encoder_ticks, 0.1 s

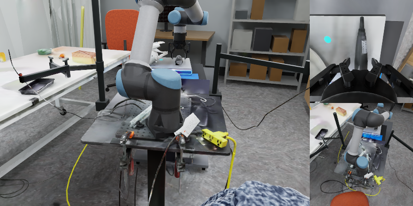R joints -219 -57 78 -107 -91 -16, 609 -331 140, -6 3 -100, -40 -92 0, 72. Camera -928 379 534, 87 -31 -39, -34 -94 0
-447,1400,2934,830,1012,1870,72

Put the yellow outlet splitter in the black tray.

-447,1397,2930,836,1012,1870,72
